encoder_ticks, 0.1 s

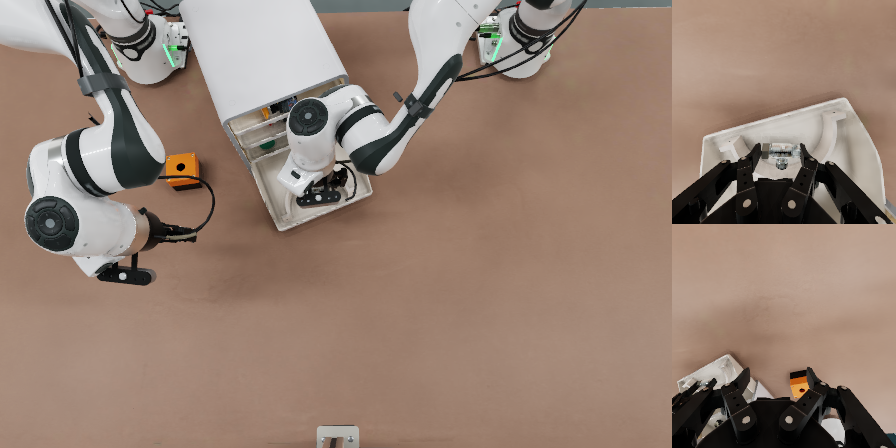R joints 12 28 5 -91 5 104 21, 578 -334 190, -27 2 -96, -10 -100 0, 90. L joints -42 45 -14 -87 10 129 -65, 422 -34 54, -5 -1 -100, 12 -99 1, 65. Camera 865 30 1038, -34 -2 -94, 0 100 -2
2181,2364,2103,1010,2101,3235,2282,90,1568,2561,1894,1055,2161,3521,1312,65

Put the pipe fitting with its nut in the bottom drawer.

2181,2364,2103,1010,2101,3235,2282,90,1545,2574,1916,1060,2188,3542,1282,24
